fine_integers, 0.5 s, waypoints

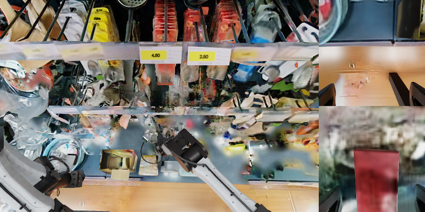R 361 -12 15, 26 1 -97, 2 -100 0, 76. L 170 395 235, 25 -1 -97, 1 -100 1, 76. Camera 48 -5 1131, 48 3 -88, 2 -100 -2
36115,-1212,1547,-31106,-238,-4095,7563,17015,39526,23501,31098,125,3965,7552

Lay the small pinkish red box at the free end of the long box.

36387,-1065,1741,-31100,-242,-4118,1405,17055,39508,23493,31163,53,4057,7602
